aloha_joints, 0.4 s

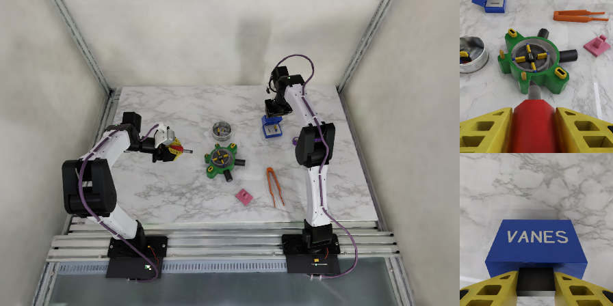R joints 12 138 133 -71 0 -1, 514 -212 99, 24 5 -97, 19 -98 0, 26. L joints 3 94 62 -47 60 76, 312 168 149, 12 -87 -48, -99 -14 1, 30. Camera -171 -4 943, 51 -2 -86, -1 -100 1
[0.057, 1.635, 1.086, -0.828, 1.052, 1.332, 0.32, 0.203, 2.400, 2.314, -1.236, 0.000, -0.015, 0.28]

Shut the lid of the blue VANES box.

[0.057, 1.635, 1.086, -0.828, 1.052, 1.332, 0.00, 0.206, 2.322, 2.164, -1.125, 0.005, -0.014, 0.20]
